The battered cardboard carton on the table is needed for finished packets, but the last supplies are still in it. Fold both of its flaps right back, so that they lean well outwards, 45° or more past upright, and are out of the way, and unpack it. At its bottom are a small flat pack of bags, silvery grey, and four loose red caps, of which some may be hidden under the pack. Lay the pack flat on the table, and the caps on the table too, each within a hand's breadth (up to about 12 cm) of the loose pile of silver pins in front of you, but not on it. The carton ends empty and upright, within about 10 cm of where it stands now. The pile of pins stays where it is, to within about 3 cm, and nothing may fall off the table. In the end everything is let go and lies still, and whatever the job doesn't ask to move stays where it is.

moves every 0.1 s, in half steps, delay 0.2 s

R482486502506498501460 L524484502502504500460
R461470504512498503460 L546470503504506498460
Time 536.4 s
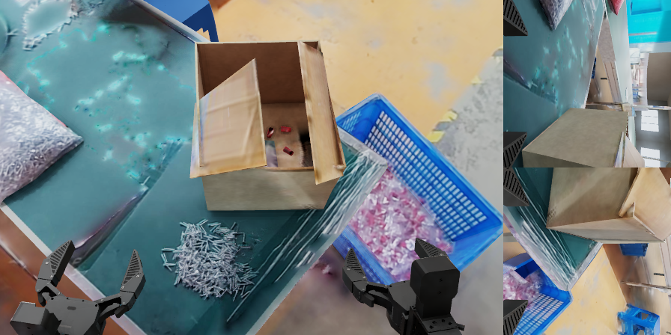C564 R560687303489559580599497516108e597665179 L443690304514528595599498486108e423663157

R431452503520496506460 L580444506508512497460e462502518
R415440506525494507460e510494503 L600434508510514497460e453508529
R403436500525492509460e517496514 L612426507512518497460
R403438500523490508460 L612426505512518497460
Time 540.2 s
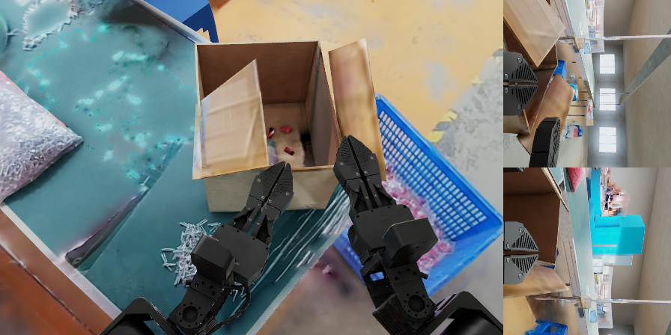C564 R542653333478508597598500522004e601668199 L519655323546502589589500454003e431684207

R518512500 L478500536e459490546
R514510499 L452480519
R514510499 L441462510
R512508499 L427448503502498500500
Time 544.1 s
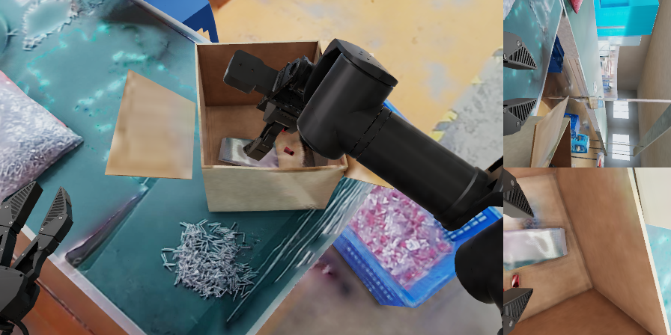C564 R505694358468593516526493596088e574624279 L429655310520512597598498480038e407659163

R500560502495498491500 L467516487496496500500
R500532500 L485506492
R502514498 L492502497
hold
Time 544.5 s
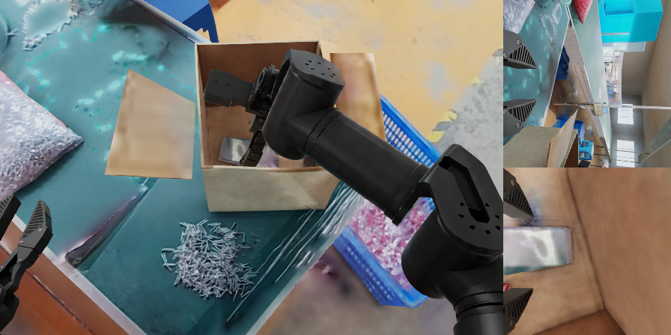C564 R504708358477597508520496598088e559624281 L421658307517514597598498483039e408656159

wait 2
R496512502500494496500
R492524501501488494500
R492532497500490496500
R500536496
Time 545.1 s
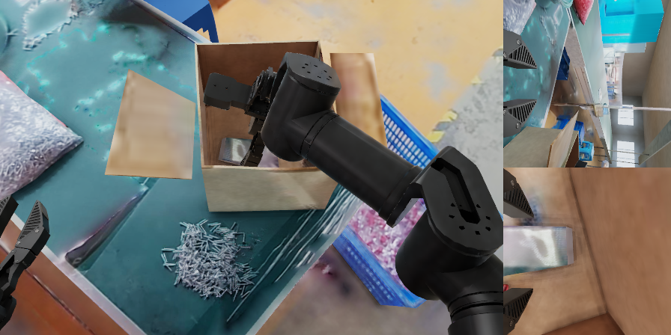C564 R503710358479597508518496598088e557625281 L420658307517514597599498483039e409656159

R504532498
R500524498
R500512500502500498460
R500506500502500500460
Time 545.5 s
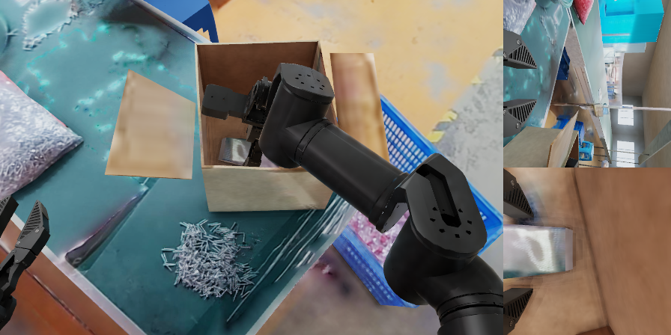C564 R503716358480598507515496599088e555627280 L421658307517514597599498483039e409656158

R500502500500500500463
R504500502500502500479
R504502502500502498482
R504502502502502498482
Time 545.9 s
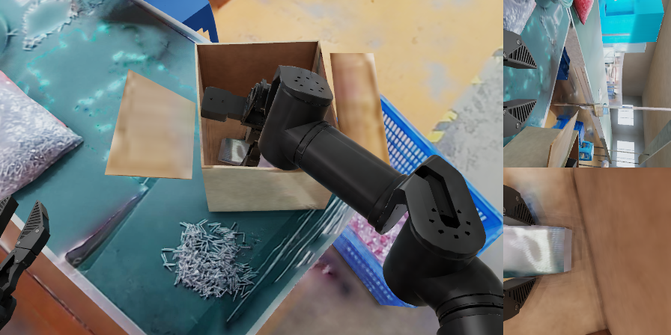C564 R502716357479598507514496599064e554628280 L421658307517514597599498483039e409656158

R504502502502500498482
R504502502
R504502500
R504502500
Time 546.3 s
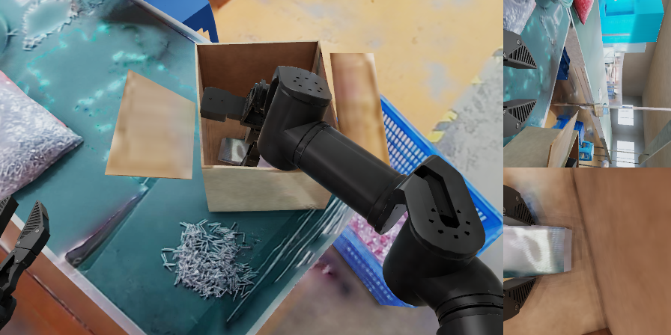C564 R502716358480598508514495599064e554628280 L421658307517514597599498483039e409656158

R504502500
R504502500
R504502500
R504502502
R504502502
R504474500500500502490
R506444501501500506490
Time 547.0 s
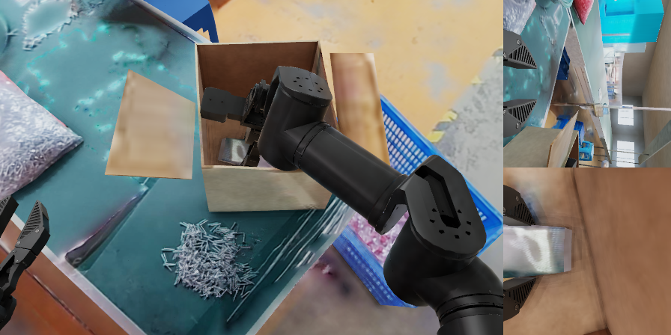C564 R502716358480598508514495599064e556627280 L421658307517514597599498483039e409656158

R510402501503498514490
R514380499502496522490
R519366492501496528490
R518362482501498530490
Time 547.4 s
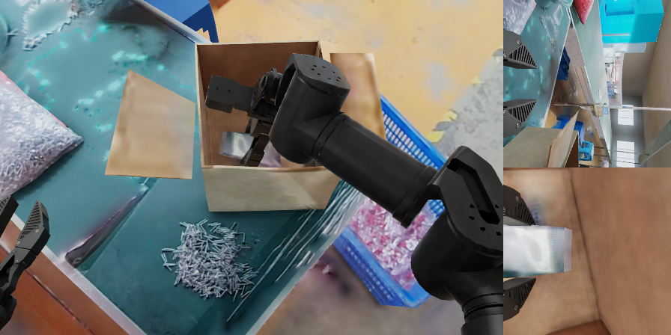C564 R503704356473596507513497599064e565624280 L421658307517514597599498483039e409656158

R513360471503500532490
R508360465503500532490
R505366454503502530490
R499372446503504528490
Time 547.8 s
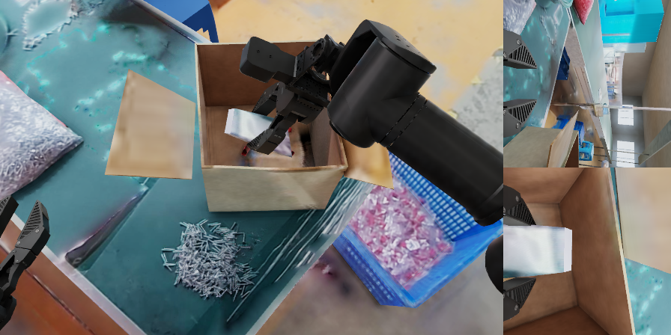C564 R506678351453588506512499599064e585618277 L421658307517514597599498483039e409656158

R491382429501506526490
R486392416500506522490
R476426395496506516490
R470456382495508510490
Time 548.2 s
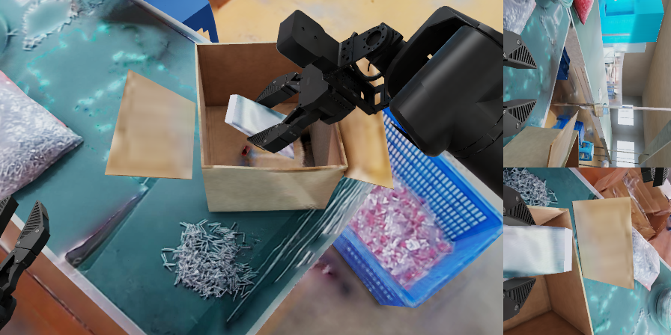C564 R505653338437577508515502599064e597618272 L421658307517514597599498483039e409656158

R460508379492506499490
R453538387490504495490
R453556405491502493490e473528507
R465558430493504491490
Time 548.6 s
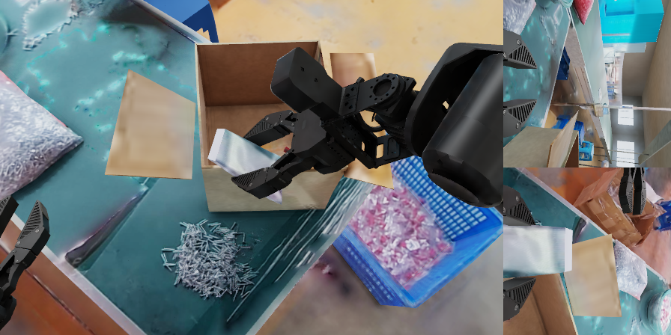C564 R499648316435576509521507597064e598624270 L421658307517514597599498483039e409656158

R468570442491506487490
R462580438491506485490e479502510
R456594433490508479490e480484514
R461606432491512473490
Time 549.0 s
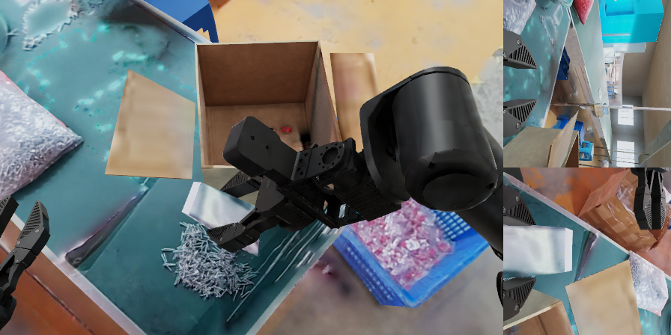C564 R492659303440579508525509596064e592630271 L421658307517514597599498483039e409656158

R457610427491516469490
R456610421491518467490
R458610419494520463490
R460612418494522461490
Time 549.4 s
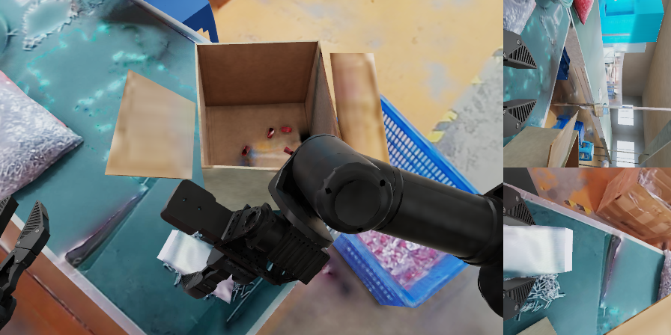C564 R482681288457590509539510592064e583629275 L421658307517514597599498483039e409656158

R469614431495518469490
R477616447498512478490
R489596473499508486490
R494574483499504492490e475520491
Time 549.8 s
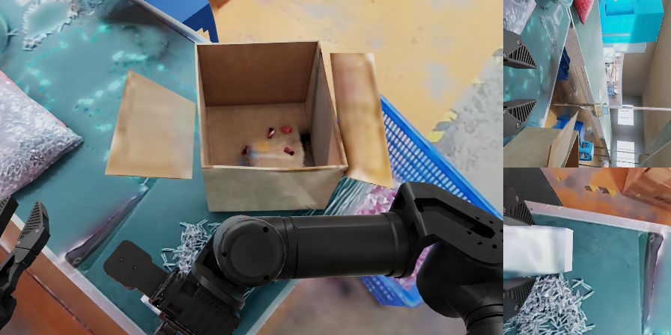C564 R474703275479597511553502584064e566634277 L421658307517514597599498483039e409656158

R498548496e488504499
R502532498
R500514502
R500506500
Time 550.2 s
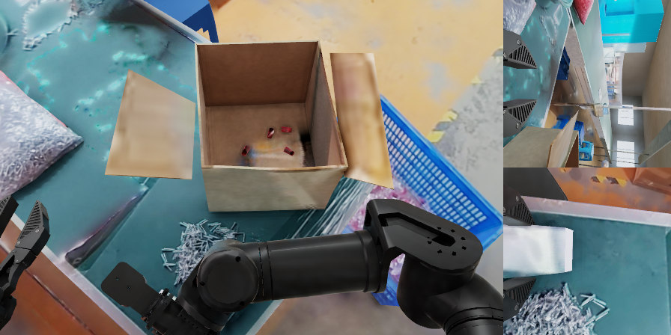C564 R473716272484598511556500583064e560639275 L421658307517514597599498483039e409656158

hold
hold
hold
R500498500500500500514
R500498500500500500513
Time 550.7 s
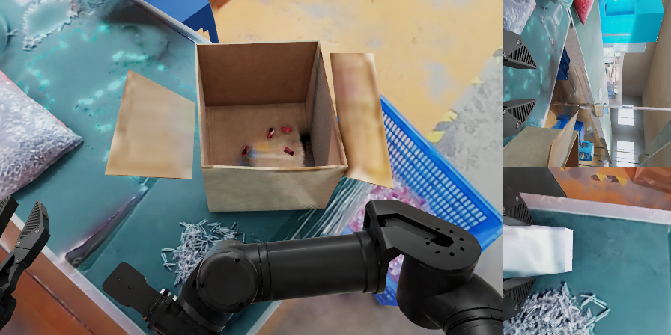C564 R473717272485598511556499583064e560639275 L421658307517514597599498483039e409656158

R500472502500500502511
R500446504498498504505
R505416531501496508496
R513400554505494513500
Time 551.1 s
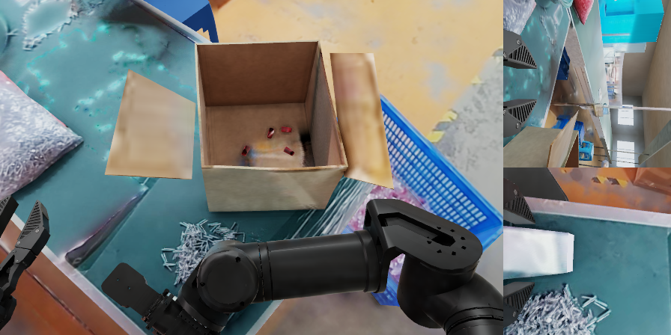C564 R473714272484598510556501583075e561638276 L421658307517514597599498483039e409656158

R517388574508494517486
R520386580510494517488
R526386585512496517480
R528388585512496517485
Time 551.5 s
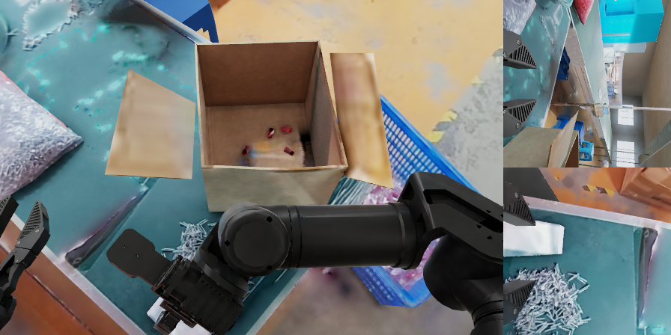C564 R475695281475596511552504586068e569628279 L421658307517514597599498483039e409656158

R529388587513498515480
R529388589513500513486
R531394596513502511489
R532398600511504509494
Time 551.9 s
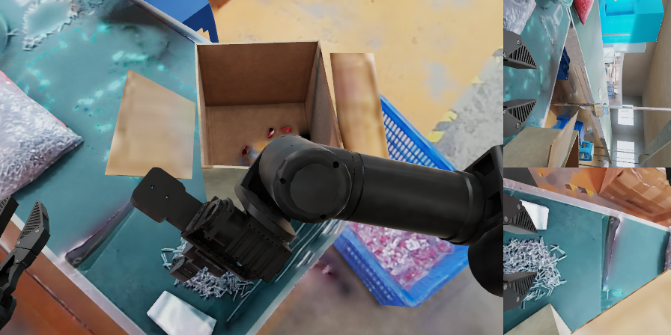C564 R480674297464592516548504587047e578617280 L421658307517514597599498483039e409656158

R537418610509506507500
R538432620510510505500
R544474623506514499500
R542502621502514496500
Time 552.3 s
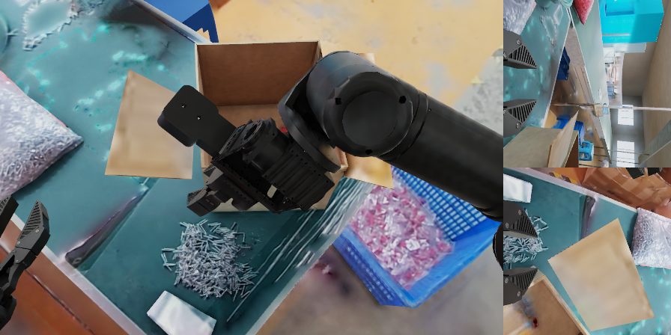C564 R487657317459588523550500586039e581609280 L421658307517514597599498483039e409656158

R538548604497512492500e473486507
R533578590493512487500e469486507
R530602577496510483500
R521610566495506485500
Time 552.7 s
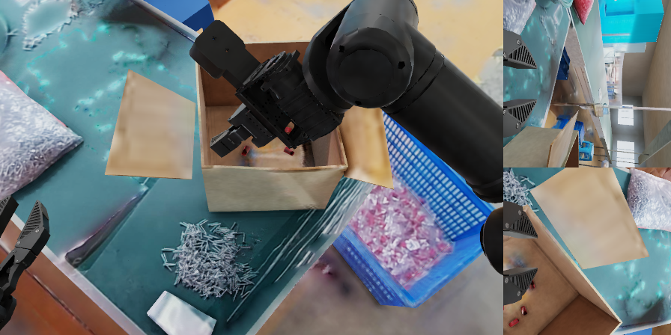C564 R495661340465590527558498582039e577608281 L421658307517514597599498483039e409656158

R519620554493502489500
R519624550493500489500
R518614538495500489500
R514600525495498491500
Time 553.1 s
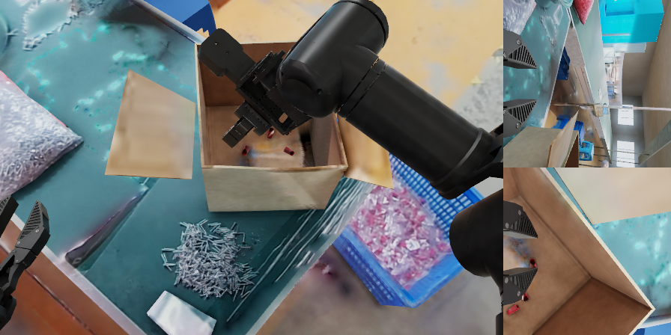C564 R499683354473593525560496580039e568610282 L421658307517514597599498483039e409656158

R511574515
R511556511
R504530504
R500512498
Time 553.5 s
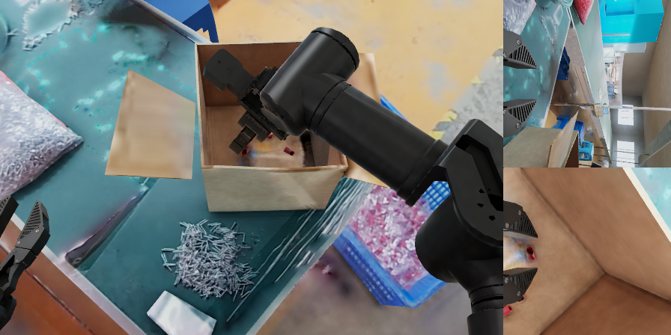C564 R501701359477595522559496581039e560614283 L421658307517514597599498483039e409656158

hold
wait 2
R498514504500492496500
R497532506503484494500
R500544504503486494500
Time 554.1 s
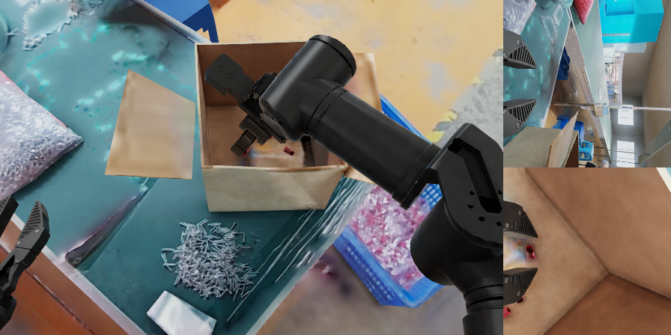C564 R501704360477595522558496581039e559616282 L421658307517514597599498483039e409656158

R504548502500492496500
R502540500
R500530498
R502516498500500498471
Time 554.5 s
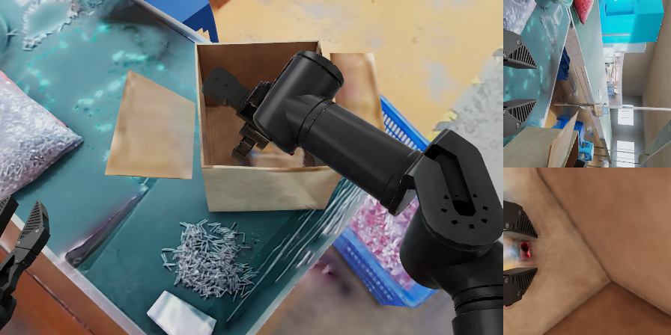C564 R501711361478595521551493586039e556619282 L421658307517514597599498483039e409656158

R502508498500500498471
R500502500500500500477
R502502500500500500491
R502502500500500500492
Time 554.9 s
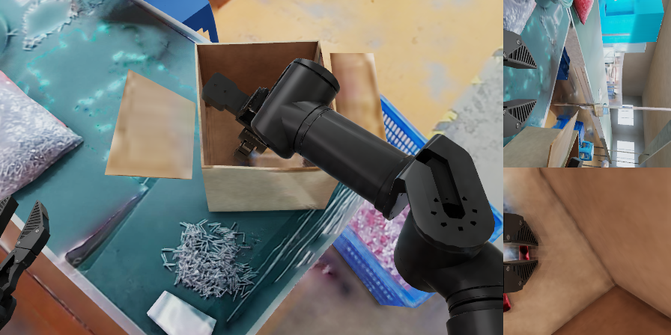C564 R501714360478595521551493586019e555620282 L421658307517514597599498483039e409656158

R502502500500500500492
R502474500500500500491
R500446498
R501406494502498502490
R502384484502494504490
R507372473502492504490
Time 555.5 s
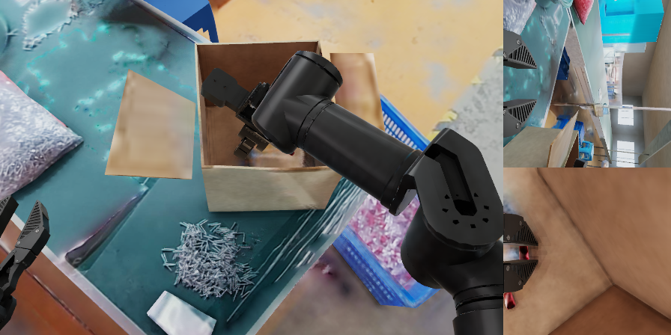C564 R501708359478595520551493586018e558617282 L421658307517514597599498483039e409656158

R508368463502492502490
R509368453502490504490
R511368447504488504490e563448488
R516376439504488504490e564452482
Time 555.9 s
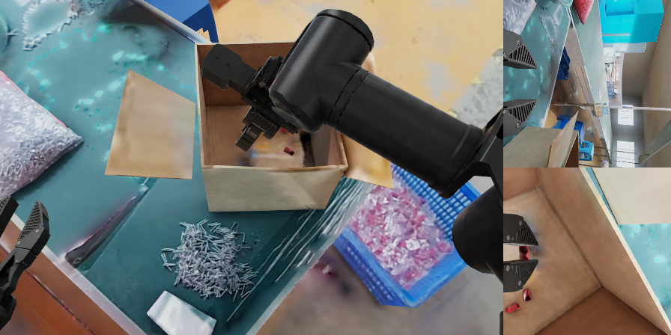C564 R502685351475595518546495589018e569605282 L421658307517514597599498483039e409656158

R511380431504488504490
R519398415504486504490
R522412404504482504490
R527464392500480500490e572472467
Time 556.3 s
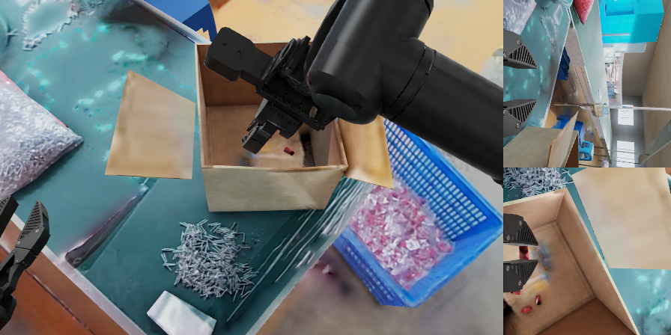C564 R505662337471594516538496592018e581596279 L421658307517514597599498483039e409656158

R527504386498480498490e568484465
R529564406498486496490
R527598432500492496490
R521630450499496494490
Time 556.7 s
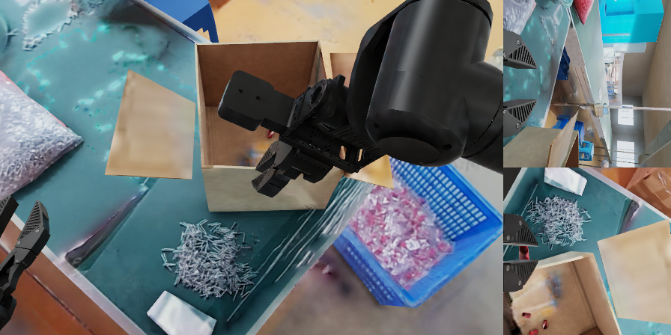C564 R508656317468594512527497596018e593592274 L421658307517514597599498483039e409656158

R517636468499500494490
R514640481499502494490e508558497
R514640485501504494490e504562496
R513632487500504496490
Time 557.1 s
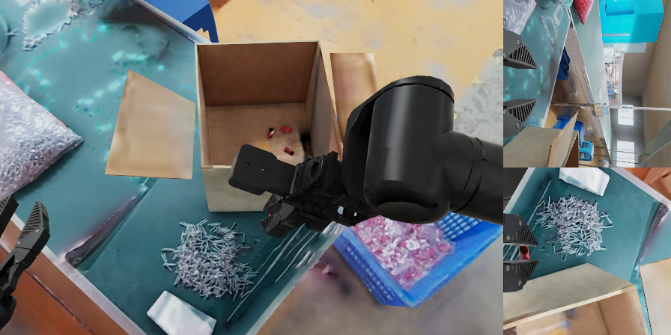C564 R512681309471595513524494597018e600605271 L421658307517514597599498483039e409656158

R508626485498504498490
R505598488
R503576488
R500548496
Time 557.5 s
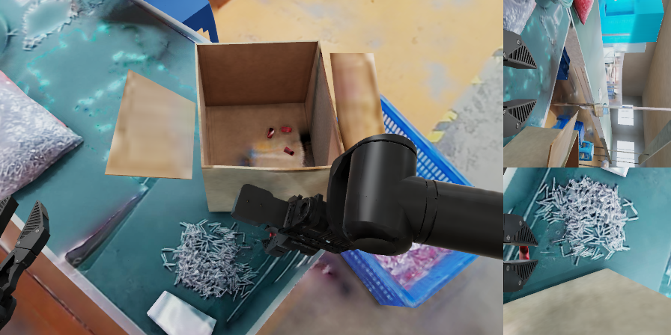C564 R514705307473595515527492596018e600616270 L421658307517514597599498483039e409656158

R503534494
R500516498
R500506498e498512500
hold
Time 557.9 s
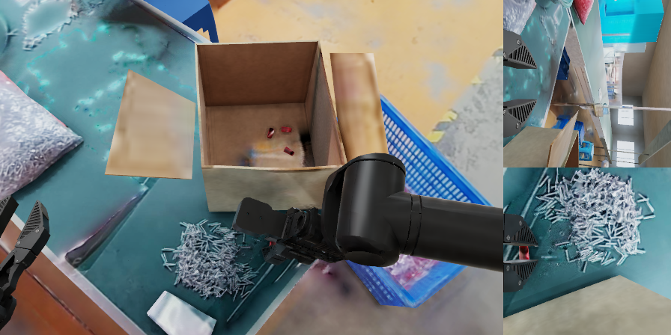C564 R514714307473595515527492596018e600621270 L421658307517514597599498483039e409656158

hold
hold
hold
R500498500500500498514
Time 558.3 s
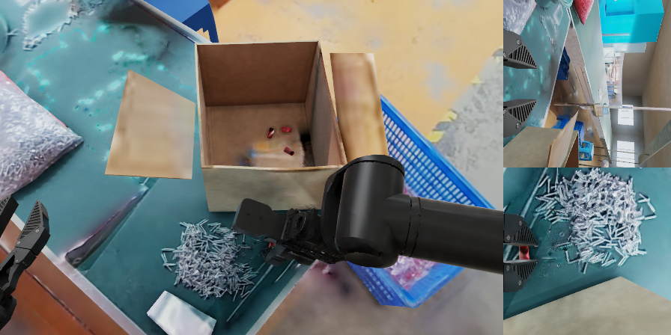C564 R514715306473595515527493596018e599622270 L421658307517514597599498483039e409656158

R500498500500500498513
R498470502500502500511
R500446502500504502505
R499406508501508506500
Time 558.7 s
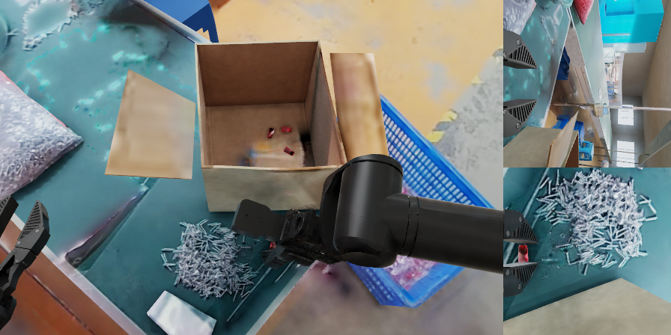C564 R514714306474596514527493596027e599621270 L421658307517514597599498483039e409656158

R505386507501510506500
R505366515503516508500
R505360515503520510500
R506358523503522510500
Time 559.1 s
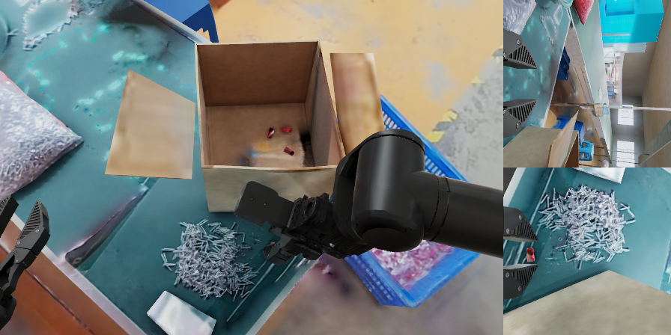C564 R515697305472595514533496594030e602614269 L421658307517514597599498483040e409656158

R507360529503526510500
R505366549503534512500
R503370567505540515500
R504410601503548510500
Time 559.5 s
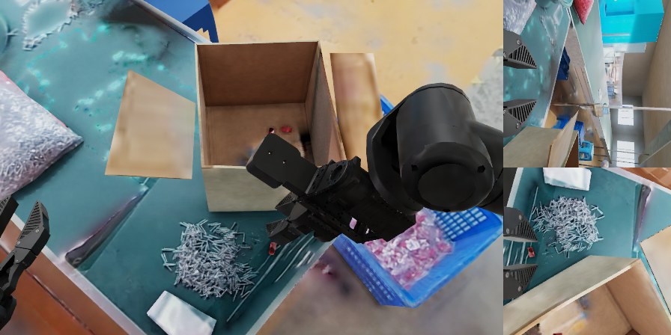C564 R515673306468593517546499589030e605604268 L421658307517514597599498483039e409656158

R502446625503554508500
R499506627500554504500e454512534
R500542623496550504500e446534539
R497578606492546503500
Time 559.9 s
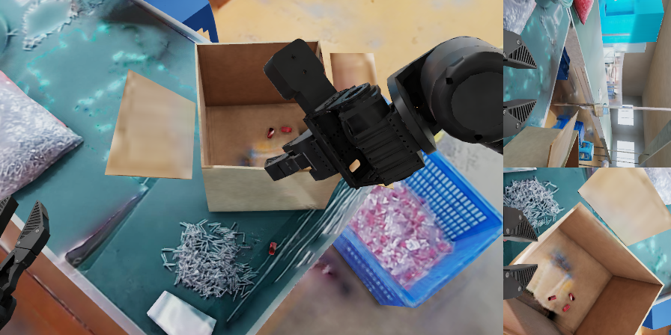C564 R515654324468590530572503569030e602594269 L421658307517514597599498483039e409656158

R502588603494546499500
R503600593494544497500
R503606591496542498500
R504612583496540498500
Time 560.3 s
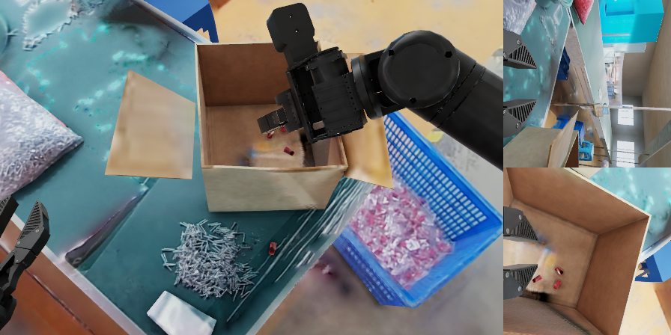C564 R515667350480590537593506537030e589603277 L421658307517514597599498483039e409656158

R505616575498540500500e418568518
R503608555498532500500e427566511
R500600536498524500500
R498574522500514500500
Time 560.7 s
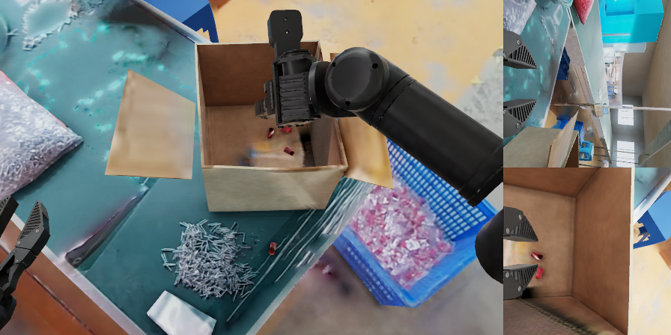C564 R516688367491591541599505510030e575613281 L421658307517514597599498483040e409656158

R501558510498508498500
R504530504
R500510502
hold
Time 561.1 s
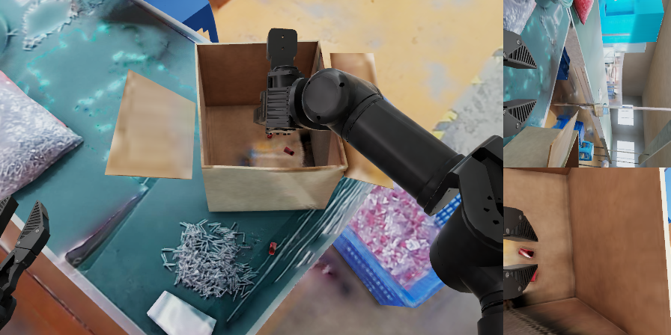C564 R516702372495591541600505501030e566620281 L421658307517514597599498483040e409656158

hold
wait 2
R498516504498508502500
R497532508496516504500
R494546503496514504500
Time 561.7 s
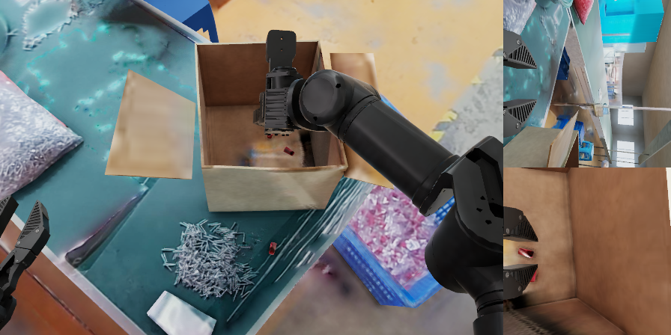C564 R516703372496591540600505500030e565620281 L421658307517514597599498483039e409656158

R496550500498510502500
R500542498498506500500
R502530496
R502516498500502500476
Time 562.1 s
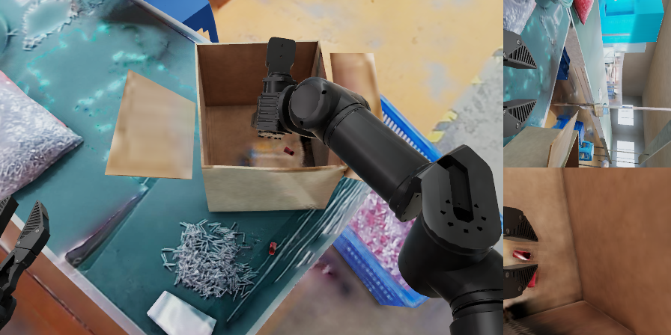C564 R516711373497592539599507491030e557624281 L421658307517514597599498483040e409656158

R502510498500500500476
R500504500500500500481
R502500500500500500495
hold
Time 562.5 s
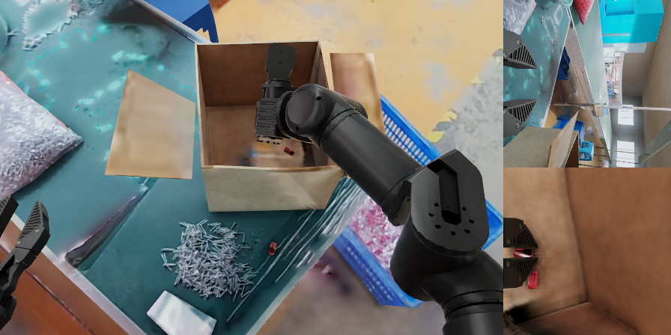C564 R516714373498592539599507490011e555625280 L421658307517514597599498483040e409656158

hold
hold
hold
R502472498500500500490
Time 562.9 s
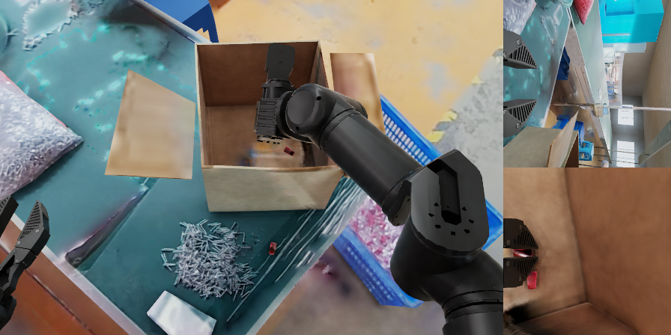C564 R515714373498592539599507490010e555625280 L421658307517514597599498483040e409656158

R500444498
R495404487502496502491
R489382469504492502491
R489372453504490504491
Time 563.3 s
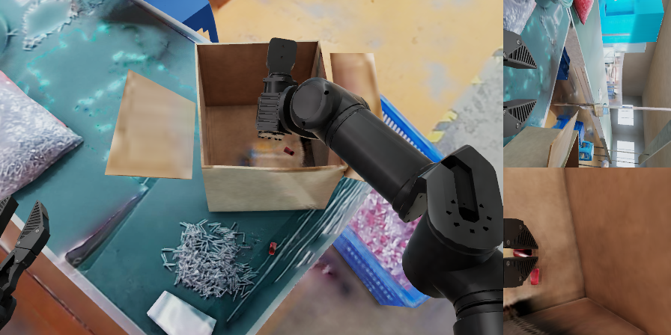C564 R516710372498592538599506490010e559624281 L421658307517514597599498483040e409656158

R484372438504490504491
R485376428506488505491e576492483
R486380420506488505491e568494481
R487392410506488505491
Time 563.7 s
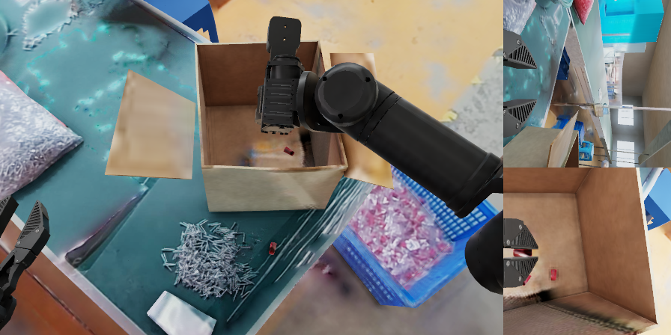C564 R514684360495592539600507497010e578617280 L421658307517514597599498483040e409656158

R489396406506488503491
R490404397506486503491
R493412391508486503491
R496462379506486503491e559476472
